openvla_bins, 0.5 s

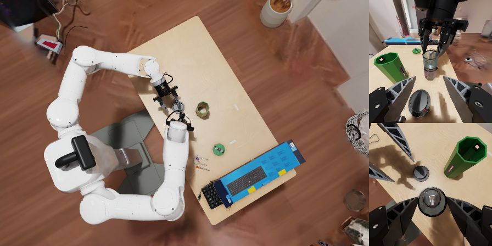R -18 3 1285, 8 -20 98, 97 25 -3, 59. L -65 -89 1295, 44 81 39, -86 50 -6, 60. Camera 1407, 0 -14 -99

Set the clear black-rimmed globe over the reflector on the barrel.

128 129 136 128 128 128 135 128 128 128 128 128 128 183
